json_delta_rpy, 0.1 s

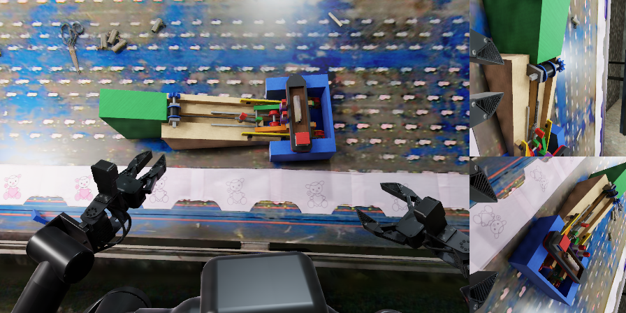R 267 -282 202, 54 54 -64, 71 -71 0, 85. L 375 273 196, 76 -31 -57, -29 -95 13, 37. Camera 153 -7 1102, 24 7 -97, 1 -100 -7

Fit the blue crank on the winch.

{"right": {"grip": 0.84}, "left": {"position": {"x": -11.1, "y": 25.4, "z": -1.9}, "rotation": {"roll": -0.9, "pitch": 1.4, "yaw": 4.2}, "grip": 0.35}}
